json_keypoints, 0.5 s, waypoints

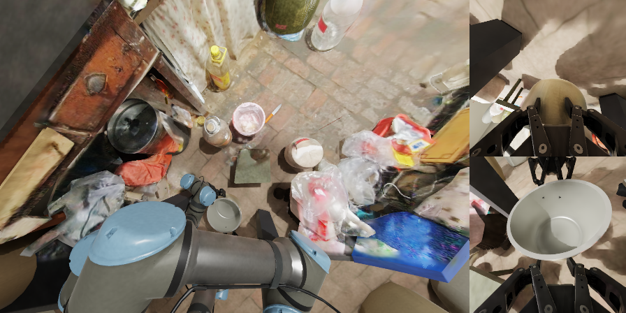R 127 23 228, -37 -44 -82, -44 86 -27, 56. L -68 -83 209, 68 11 -72, -44 86 -28, 56. Camera 390 -126 1097, 2 13 -99, 22 -97 -12
{"right": {"points": [171.3, 76.3, 325.9, 144.1, -9.6, 237.9, 110.7, 55.6, 217.5]}, "left": {"points": [-150.2, -96.8, 295.7, -85.0, -50.8, 198.3, -51.8, -115.9, 219.4]}}

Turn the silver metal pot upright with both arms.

{"right": {"points": [167.1, 75.6, 311.7, 138.7, -10.5, 224.5, 105.2, 54.1, 204.3]}, "left": {"points": [-150.4, -95.0, 285.9, -87.0, -47.1, 188.4, -53.1, -111.8, 207.9]}}
